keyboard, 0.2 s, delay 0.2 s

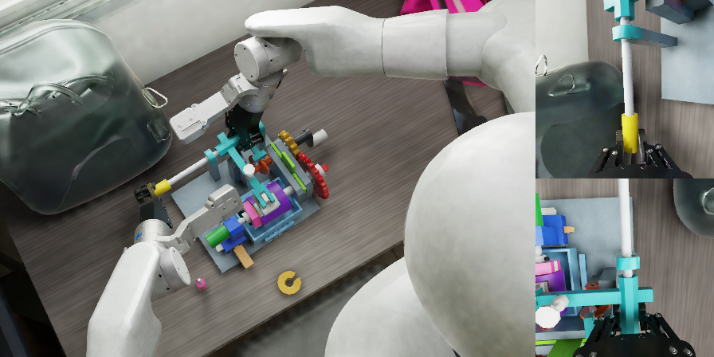R -54 1101 445, -22 96 -15, -56 0 83, 20. L -197 1100 342, -15 70 70, 40 69 -60, 17. Camera 1220, 0 95 32, 100 0 0

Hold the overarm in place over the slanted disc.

R> x20 L> d7 w5 e1 l1 x17
